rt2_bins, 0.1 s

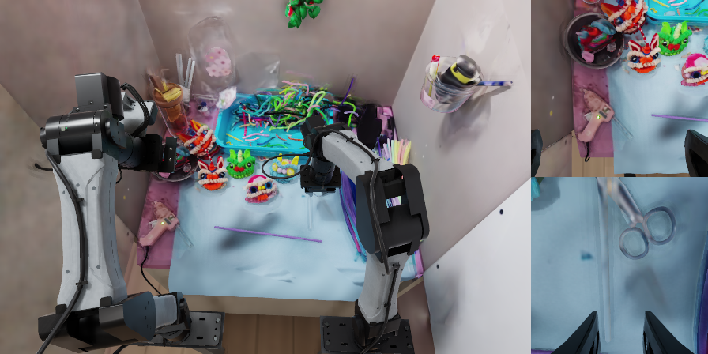R 353 -114 68, 2 -1 -100, 2 -100 1, 32. L 277 260 320, 49 0 -87, -1 -100 -1, 98. Camera -106 1 860, 54 3 -84, 4 -100 -1

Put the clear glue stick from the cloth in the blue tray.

0 129 128 126 128 128 128 172 128 128 128 128 128 128 0
